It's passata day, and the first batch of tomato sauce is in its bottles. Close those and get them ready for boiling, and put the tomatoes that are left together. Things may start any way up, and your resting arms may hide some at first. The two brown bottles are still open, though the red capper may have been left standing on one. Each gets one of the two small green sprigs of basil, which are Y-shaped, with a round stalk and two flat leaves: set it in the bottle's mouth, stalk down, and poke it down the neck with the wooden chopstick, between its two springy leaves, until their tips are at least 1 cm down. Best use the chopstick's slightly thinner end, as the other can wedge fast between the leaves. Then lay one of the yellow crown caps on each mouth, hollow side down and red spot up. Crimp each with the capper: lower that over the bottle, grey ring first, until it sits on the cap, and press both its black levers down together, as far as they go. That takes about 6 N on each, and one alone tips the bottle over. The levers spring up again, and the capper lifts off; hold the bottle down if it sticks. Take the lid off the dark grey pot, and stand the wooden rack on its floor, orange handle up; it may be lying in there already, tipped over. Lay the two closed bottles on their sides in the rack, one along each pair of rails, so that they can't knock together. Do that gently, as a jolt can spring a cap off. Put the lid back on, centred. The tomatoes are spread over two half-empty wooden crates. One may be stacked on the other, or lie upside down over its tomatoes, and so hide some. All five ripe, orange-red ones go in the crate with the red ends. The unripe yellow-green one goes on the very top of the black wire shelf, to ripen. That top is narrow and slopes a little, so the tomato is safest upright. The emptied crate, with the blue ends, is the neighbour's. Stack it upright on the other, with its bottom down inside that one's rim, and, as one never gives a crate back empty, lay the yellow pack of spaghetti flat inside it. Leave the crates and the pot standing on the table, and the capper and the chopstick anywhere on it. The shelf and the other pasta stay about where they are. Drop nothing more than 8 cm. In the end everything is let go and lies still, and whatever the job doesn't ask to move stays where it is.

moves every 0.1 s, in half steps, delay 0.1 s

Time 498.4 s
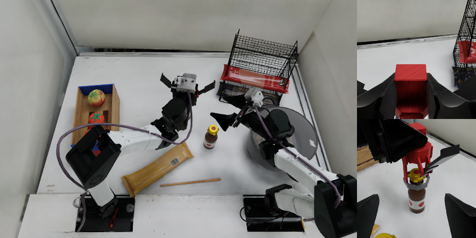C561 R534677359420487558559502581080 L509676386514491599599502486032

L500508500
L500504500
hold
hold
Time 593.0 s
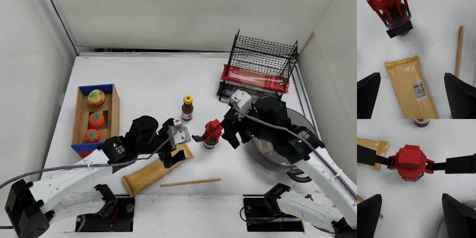C561 R540681338442557559571499570073 L502693330583546532529513405079

R497552505512518514500 L513482524512480469500
R489536519512518514500 L513478524511478466500
R484532526511516512500 L511478522512478465500
R482532526510514510500 L508484520511478466500
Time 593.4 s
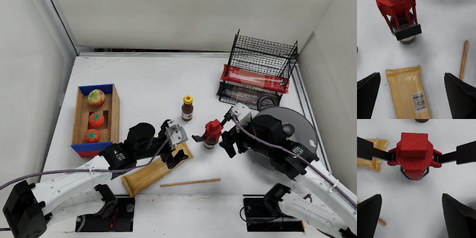C561 R540689336443552564575501566073 L504695331585536540538511408079

R486530524509512509500 L506480519512480469500
R489520526508512506500 L507476522513480468500
R489512529507510505500 L505476521511480466500
R488508531505508503500 L503480519511480466500
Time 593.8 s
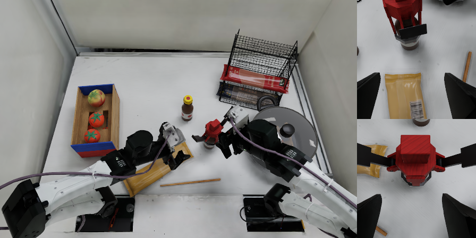C561 R537692337444548567577502564073 L504697332584527546546508411079

R488510531503506502500 L505478518511480466500
R492514526502506501500 L505478518510480468500
R495510521503506500500 L503480519510480468500
R497506518504506501500 L500478517510484475500
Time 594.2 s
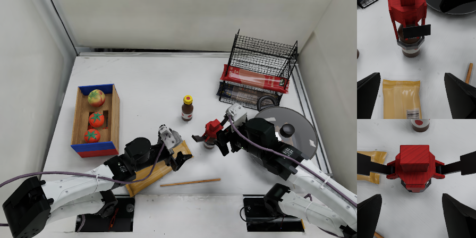C561 R536692339444548568578502563073 L505699332584518552552504415079

R499506516504506501500 L499476516509486480500
R500504514504506501500 L496472512509490484500
R500506514 L496478509506492487500
R501506513 L495486507506494492500
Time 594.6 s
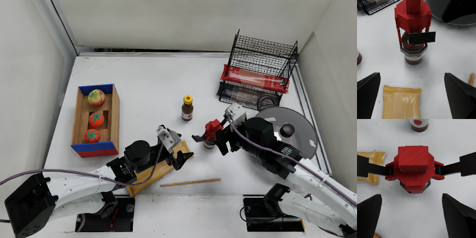C561 R536692340444548568578502563073 L506697334582512556556503417079

R499506512 L494490505505494493500
R498506513 L494490505505496493500
R499506512 L494490505505496493500
R499506512 L495490504505496493500
R499506512 L494490505505494493500
R499506512 L494490505505494493500
R499506512 L494490505505496493500
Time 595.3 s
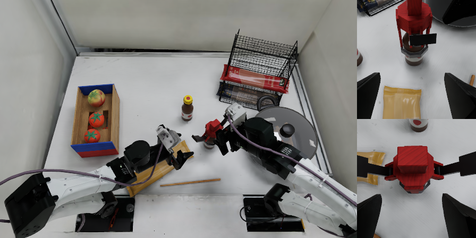C561 R536692340445548568578502562073 L506697334582511556556502417079

R499508512 L495490504505496493500
R500510507 L495490504505496493500
R500512503 L494490505505496493500
R502512501 L495490504505496493500
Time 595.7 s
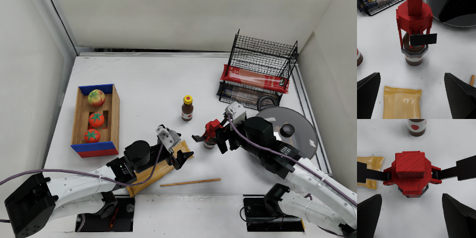C561 R535692342445546570579501561073 L506697334582511556556502417079

R503512500 L495490504505496493500
R503512500 L494490505505496493500
R503514500 L495490504505496493500
R503514500 L495490504505496493500
R503514500 L494490505505496493500
R503514500 L494490505505496493500
R503512500 L495490504505496493500
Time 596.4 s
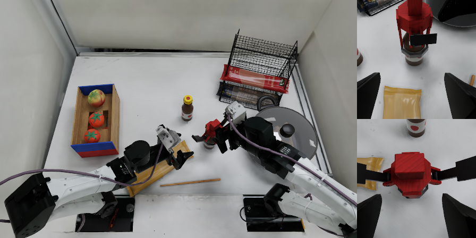C561 R535692342445545570579501561073 L506697334582511556556502417079

R503512500 L494490505505494493500
R501506498 L494490505505494493500
R501504498 L494490505505496493500
R501504498 L495490504505496493500
